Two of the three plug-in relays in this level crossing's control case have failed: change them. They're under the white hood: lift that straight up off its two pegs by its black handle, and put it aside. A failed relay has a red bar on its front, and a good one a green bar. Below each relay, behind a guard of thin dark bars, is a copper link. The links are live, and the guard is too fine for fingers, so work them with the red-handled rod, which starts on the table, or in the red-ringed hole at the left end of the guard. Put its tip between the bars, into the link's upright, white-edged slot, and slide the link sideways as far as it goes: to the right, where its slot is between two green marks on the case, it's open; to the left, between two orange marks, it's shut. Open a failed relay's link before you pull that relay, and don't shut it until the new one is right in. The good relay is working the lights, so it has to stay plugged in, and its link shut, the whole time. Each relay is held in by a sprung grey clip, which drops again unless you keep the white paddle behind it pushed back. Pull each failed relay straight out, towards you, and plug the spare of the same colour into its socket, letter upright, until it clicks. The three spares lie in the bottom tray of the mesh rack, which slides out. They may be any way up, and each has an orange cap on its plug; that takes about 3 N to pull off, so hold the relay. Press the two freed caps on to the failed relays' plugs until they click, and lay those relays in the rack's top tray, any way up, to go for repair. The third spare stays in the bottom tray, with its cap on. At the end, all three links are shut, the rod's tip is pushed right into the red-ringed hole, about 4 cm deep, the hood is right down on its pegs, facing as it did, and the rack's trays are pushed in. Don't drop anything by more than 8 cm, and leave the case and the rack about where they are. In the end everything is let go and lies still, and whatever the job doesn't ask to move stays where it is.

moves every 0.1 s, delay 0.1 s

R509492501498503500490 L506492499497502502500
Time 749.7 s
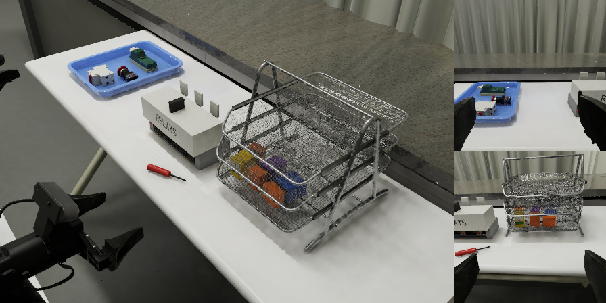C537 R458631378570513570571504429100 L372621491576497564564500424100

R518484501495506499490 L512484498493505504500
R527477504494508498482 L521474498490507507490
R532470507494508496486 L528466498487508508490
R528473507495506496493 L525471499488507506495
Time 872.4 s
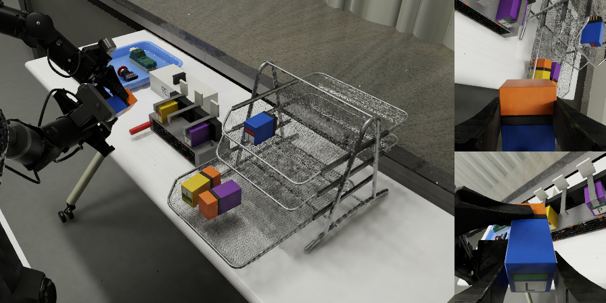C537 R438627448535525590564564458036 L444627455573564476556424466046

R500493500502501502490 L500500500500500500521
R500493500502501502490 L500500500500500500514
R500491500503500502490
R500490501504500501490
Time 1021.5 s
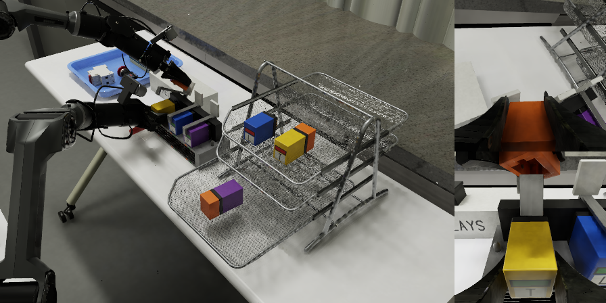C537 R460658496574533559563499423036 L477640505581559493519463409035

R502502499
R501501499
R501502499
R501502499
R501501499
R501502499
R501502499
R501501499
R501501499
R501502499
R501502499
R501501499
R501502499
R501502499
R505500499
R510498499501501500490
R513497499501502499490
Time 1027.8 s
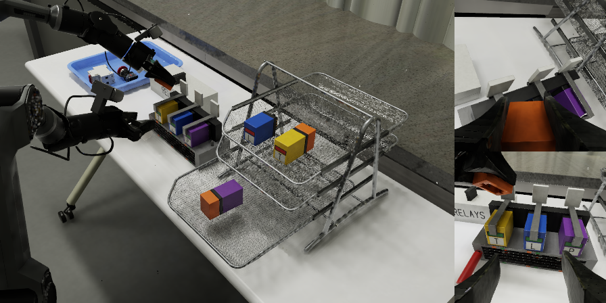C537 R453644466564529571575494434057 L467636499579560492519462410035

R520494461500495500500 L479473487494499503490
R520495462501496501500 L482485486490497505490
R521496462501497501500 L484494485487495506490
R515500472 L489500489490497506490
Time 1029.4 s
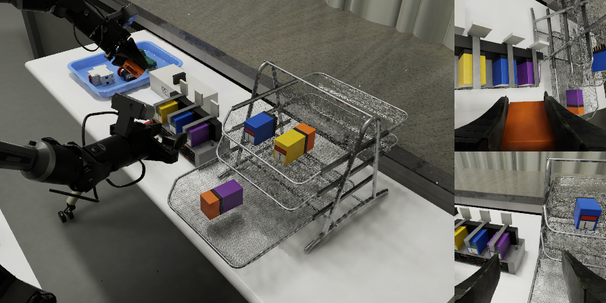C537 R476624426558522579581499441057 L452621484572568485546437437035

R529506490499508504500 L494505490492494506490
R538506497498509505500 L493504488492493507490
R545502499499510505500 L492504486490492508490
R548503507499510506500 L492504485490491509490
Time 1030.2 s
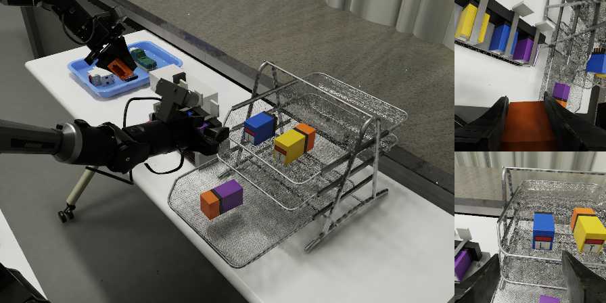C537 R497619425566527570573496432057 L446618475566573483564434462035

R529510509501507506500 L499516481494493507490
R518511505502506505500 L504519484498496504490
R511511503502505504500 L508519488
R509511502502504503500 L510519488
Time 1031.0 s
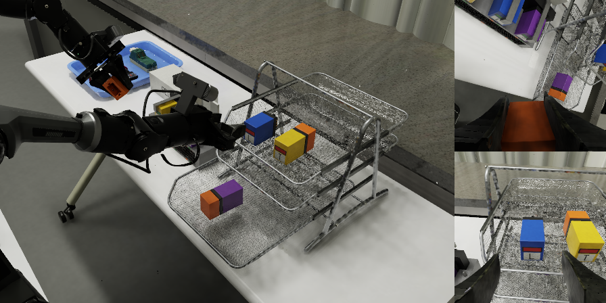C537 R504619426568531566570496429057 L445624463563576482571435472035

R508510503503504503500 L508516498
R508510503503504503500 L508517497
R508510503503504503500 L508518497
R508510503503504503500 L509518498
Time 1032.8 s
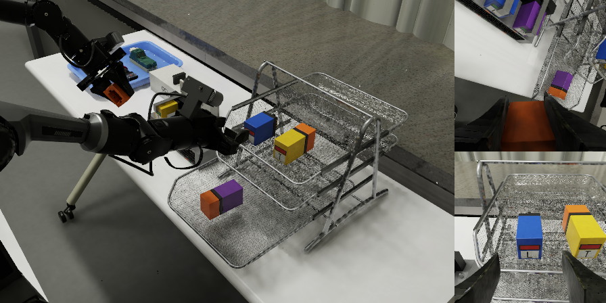C537 R505622427570532565568499427057 L446626459563576482570435472035

L507513505
L507513505
L506513504
L506513505
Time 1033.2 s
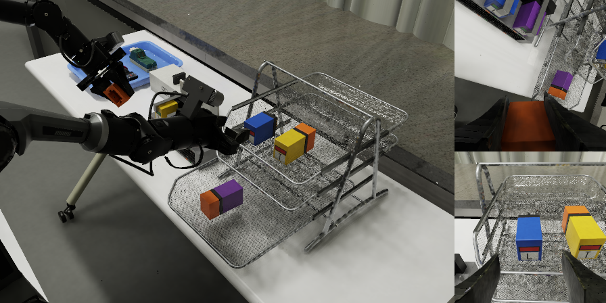C537 R506621427570531564568500426057 L446626459563576482570435472035

L507513505
L507513504
L506513505
L506513505
L507513504
L507513505
L507513505
R508501508 L507513505
R517503516501500498500 L506513504
R522506522501500498493 L506513505
R523507523501500497493 L505510504
R520510518 L504508503
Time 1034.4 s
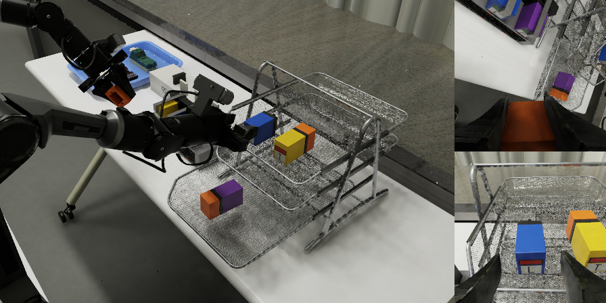C537 R511624433570530564567501426053 L447627459563576483571435472035

R517511514 L504507502
R513510511 L504507503
R512508508 L504506502
R508501504 L503504501
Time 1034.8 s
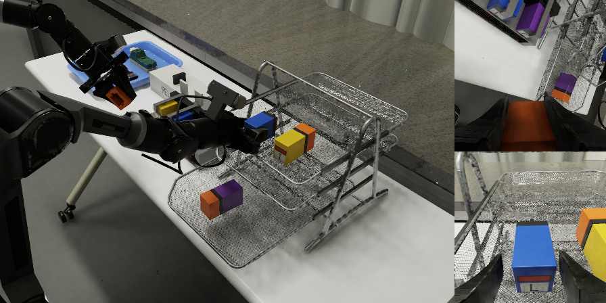C537 R516630438570530564567501426051 L447628460562577483571436471035

R505496500 L503503501
R503492498 L503503501
R502490497502500498500 L503503502
R502490497502500498469 L503503501
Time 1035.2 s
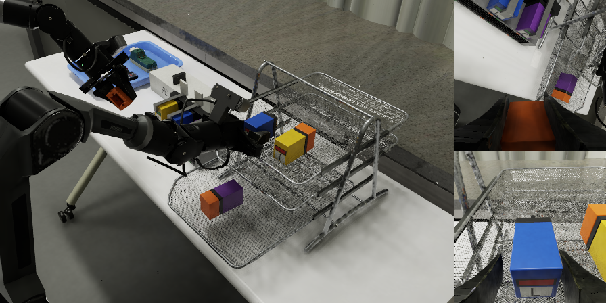C537 R517632440570530565568501426051 L447628460562577483571436471035

R502491497501500498469 L503503501
R502492497501500498483 L503503502
R501492497500500498485 L503503502
R501492497500500498485 L503503501
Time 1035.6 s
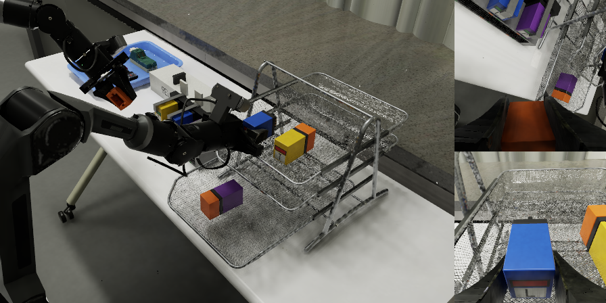C537 R518632440570530565568501426036 L447628460562577483571436471035

R501492497500500498485 L503503501
R501492497 L503503502
R501492497 L503503502
R497482493 L503503501
R493472490 L503503501
R481473482 L503503502
R471479475 L503503502
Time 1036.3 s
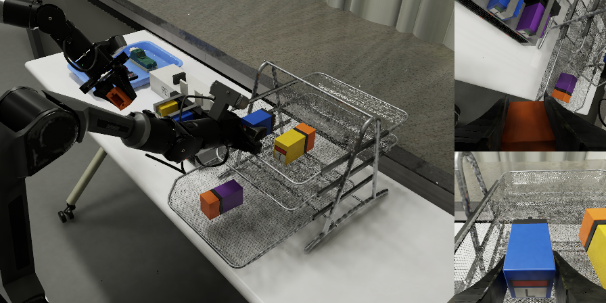C537 R516629438570530565568501426036 L447628460562577483571436471035

R465488473 L503503502
R461492477499498497490 L503503502
R459492482498497495490 L503503502
R458492484498497494490 L502502501
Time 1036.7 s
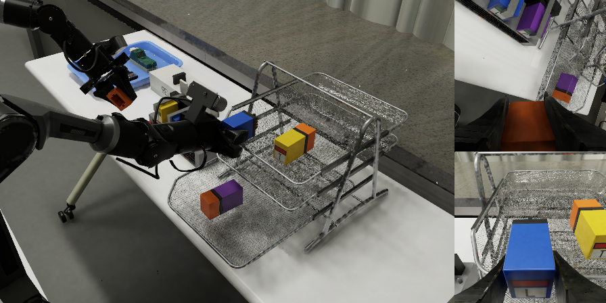C537 R505626430570531565568500427036 L447629460562577483572436471036

R472494489499498495490
R471496494498497493490
R467498497497495490490
R458500499495493488490
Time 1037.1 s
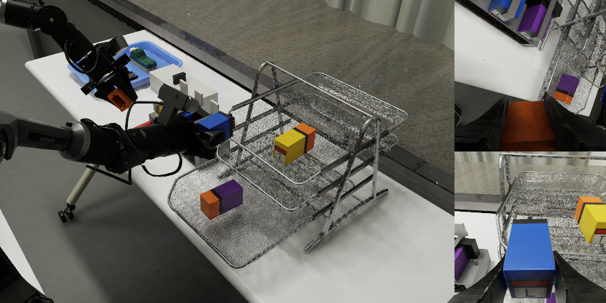C537 R494625428569528567571496429036 L448629460562577484572437471036

R470500499496495491490
R471500499496494491490
R467501499495493489490
R459503500494492487490
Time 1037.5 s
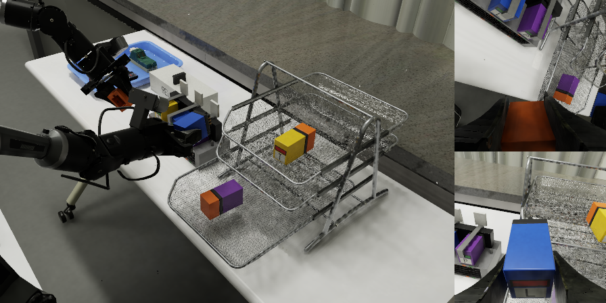C537 R483624428566524571575486435036 L448629460562577484572437471036

R470503500495494490490
R471503500495494490490
R466503500494492489490
R460504501493491487490
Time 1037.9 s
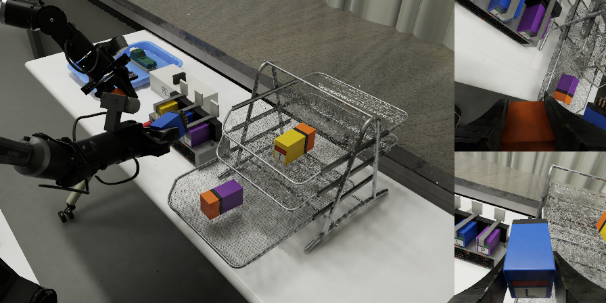C537 R471624428563520575578476442036 L448629460562577484572437471036

R458506501492490486490
R457506501491489485490
R461506501492490486490
R460506501491490485490
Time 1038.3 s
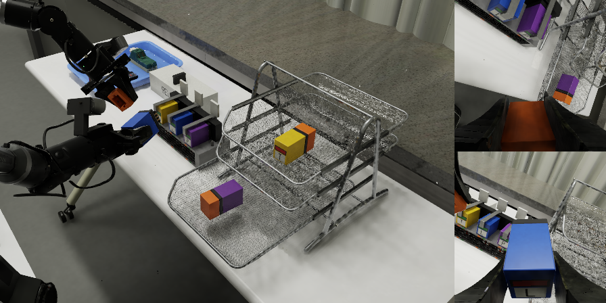C537 R458625428557518580579462452036 L448629460562577484572437471036

R459507501491490484490
R463507501492490485490
R468507504492491485490
R472508508492492486490
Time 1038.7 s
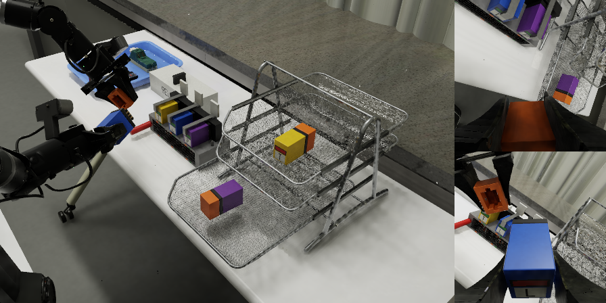C537 R446624428551515584578450462036 L448629460562577484572437471036

R475509510492492487490
R477507511494492488490
R483504509496494491490
R490503510497495493490
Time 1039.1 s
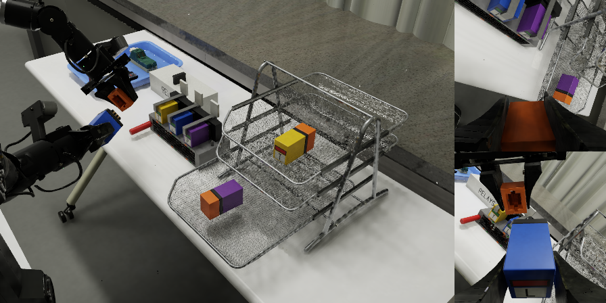C537 R440626430548515586574440469036 L448629460562577484572437471036

R494503512497496495490
R495503514498496496490
R495504515497496495490
R494505515497495496490
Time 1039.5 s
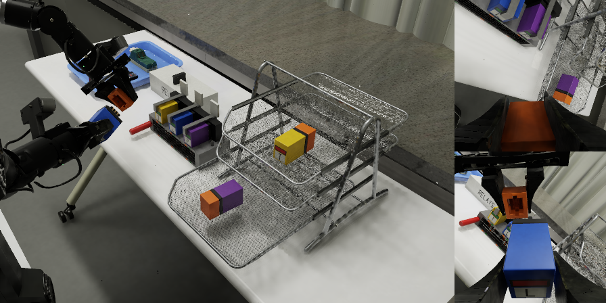C537 R440625432549514586573439468036 L448629460562577484572437471036

R494505515497495496490
R494505512497495496490
R493506509497495497490
R492506507497495497490
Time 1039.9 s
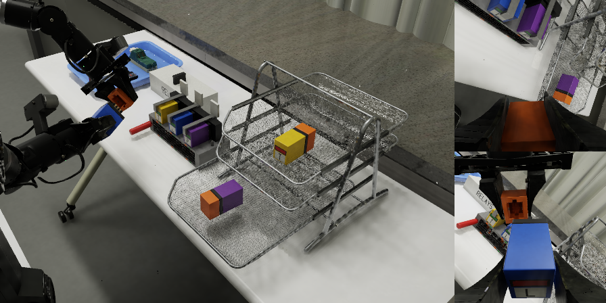C537 R440624434550514586572438468036 L448629460562577484572437471036

R492506507497495497490
R492506507497495497490
R492506506497495497490
R492506506497495497490
R492506506497495497490
R493506506497495497490
R492506506497495497490
R494505505498496497490
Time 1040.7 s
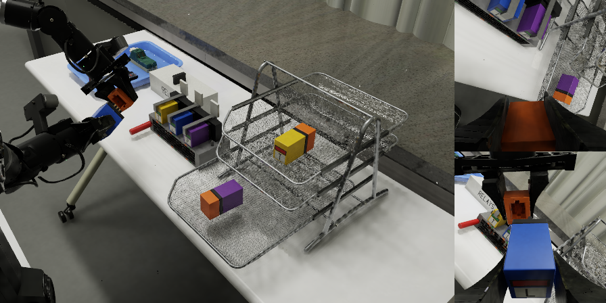C537 R440625435548514586572438470036 L448629460562577484572437471036

R495504504498496498490
R496503504498497498490
R496504503498497498490
R496503503499497498490
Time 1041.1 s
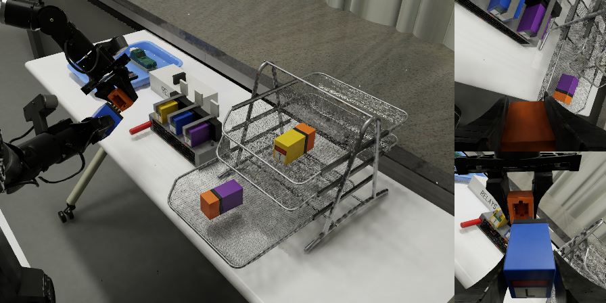C537 R439625435548515587572437471036 L448629460562577484572437471036

R496503503499497498490
R496503503499497498490
R496503502499498498490
R497503502
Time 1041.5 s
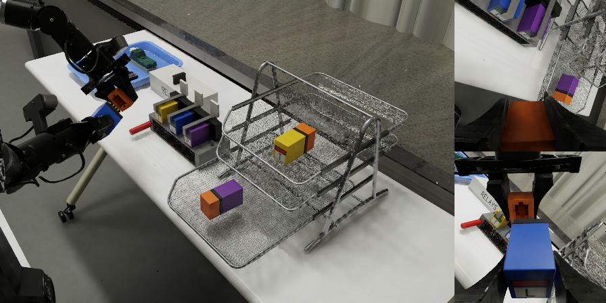C537 R439625436547514587572437471036 L448629460562577484572437471036

R497503502499498498490
R497504502499498499490
R497504502499498499490
R497503502499498498490
R497503502498498498490
R497504502498498498490
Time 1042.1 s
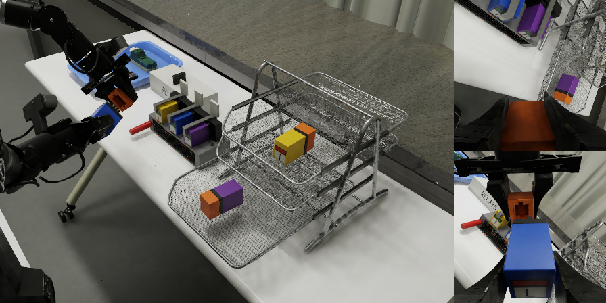C537 R439625436547514587572437471036 L448629460562577484572437471036

R497503502498498498490
R497503502498498498490
R497504502498498498490
R497503502499498498490
R497503502499498499490
R497503502
R497503502
R497503502
R497503502499498499490
R497503502
R497503502
R498503501
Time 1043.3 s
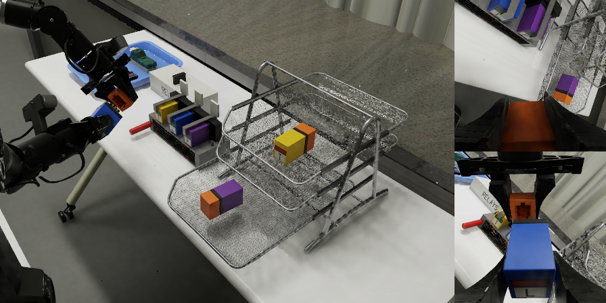C537 R439625436546514587572437472036 L448629460562577484572437471036

hold
hold
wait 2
R500501503
R500501506499499500490
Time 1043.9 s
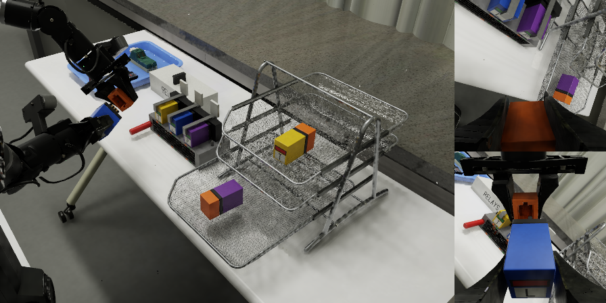C537 R438626436546515588572436473036 L448629460562577484572437471036

R500501508499498501490
R500499509
R500498507
R500497505
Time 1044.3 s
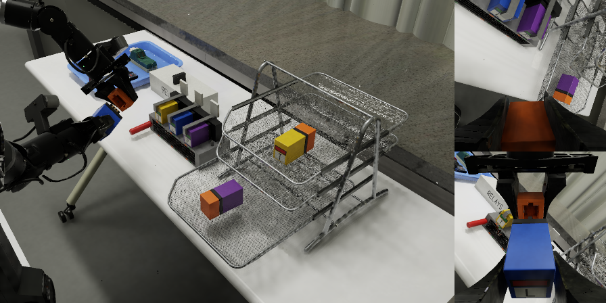C537 R438627438544517588573436475036 L448629460562577484572437471036

R501497503
R501497502
R501497501
R501497501
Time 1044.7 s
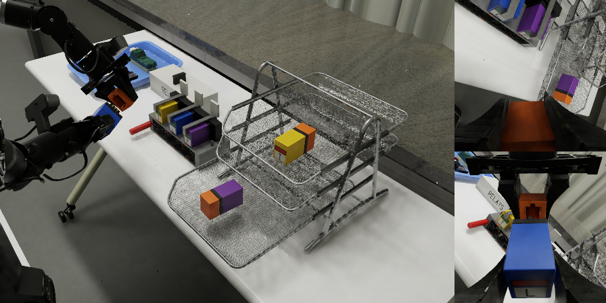C537 R438627439544517588573436476036 L448629460562577484572437471036

R501496501
R501496501
R501496501
R502495504
R503494506501500501490
R504494508
R502496506
R502496506501500501490
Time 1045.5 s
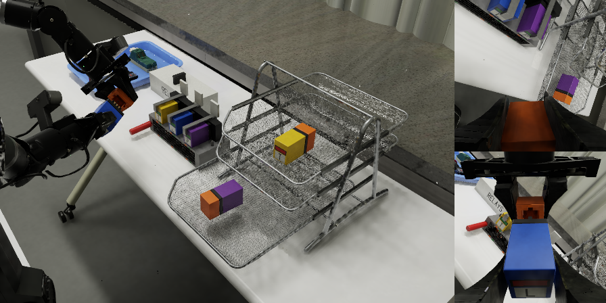C537 R439626441544517588574437476036 L448629460562577484572437471036

R502495507
R503495507
R502495505
R501496502
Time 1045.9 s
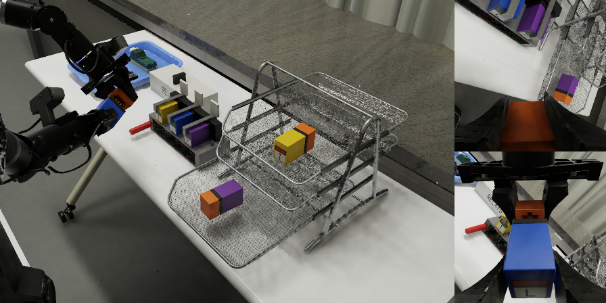C537 R439626443543517588574437476036 L448629460562577484572437471036

R501497501
R501497500
R501497500
R501497500
R501497500
R501497500
R501497503
R502497506
R502498505
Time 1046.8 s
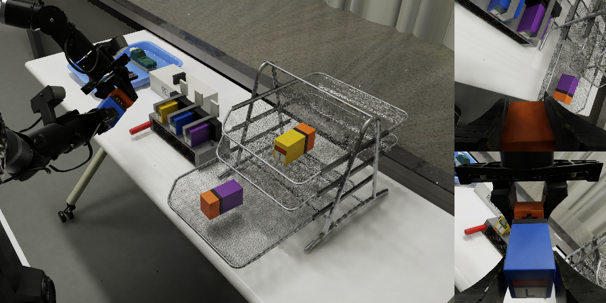C537 R440625443544517588574438475036 L448629460562577484572437471036

R502500506
R501501507
R501500505
R500499503
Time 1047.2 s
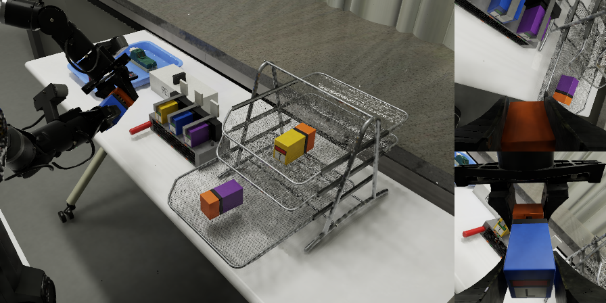C537 R440626445544517588574438475036 L448629460562577485571436471036

R500498502
R500498501
R500498501
R499498501
R500498501
R500498501
R500497502502501500490 L498502497499501502490
R501496504 L496504494498502503490
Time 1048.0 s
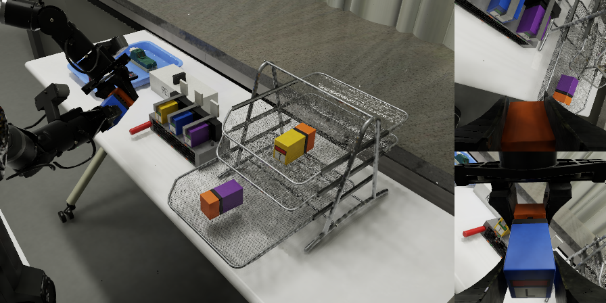C537 R440626446544517588574438475036 L448629460562577484571436471036

R502494505 L494505492498502504490
R502493505502501499490 L494506491498502504490
R503492505502501498490 L493507488497503505490
R503492506502501498490 L491508487497504505490
